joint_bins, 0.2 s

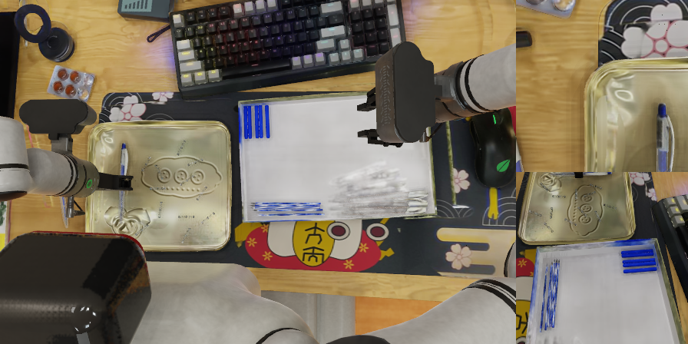R joints 20 84 -74 -88 -98 -111 104, 276 -248 127, 0 50 -87, 100 1 0, 31. L joints -36 -92 134 120 -53 -99 -78, 189 166 18, -1 0 -100, 0 -100 0, 8. Camera 141 -208 854, 8 16 -98, 1 -99 -16

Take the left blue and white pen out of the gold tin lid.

128 128 128 128 128 128 128 125 122 130 119 136 118 119 123 0
